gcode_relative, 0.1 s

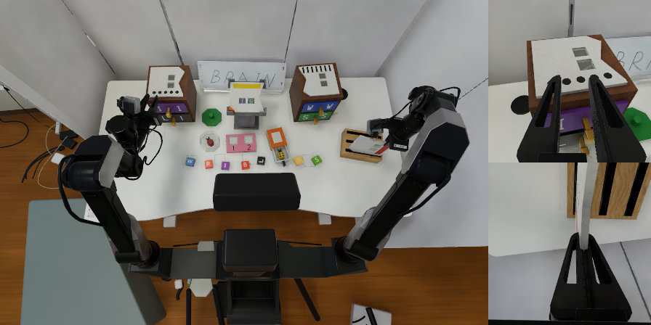R 324 -476 152, 0 1 -100, 98 -21 -1, 5. L 464 301 231, 97 -21 -14, -21 -98 1, 28. Camera -10 8 983, 32 0 -95, -2 -100 0

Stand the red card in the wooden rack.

T1 G91 G1 X0.0 Y0.8 Z-3.5 A0.0 B0.0 C0.2 S0.0
T2 G91 G1 X0.0 Y0.0 Z0.0 A0.0 B0.0 C0.0 S28.3
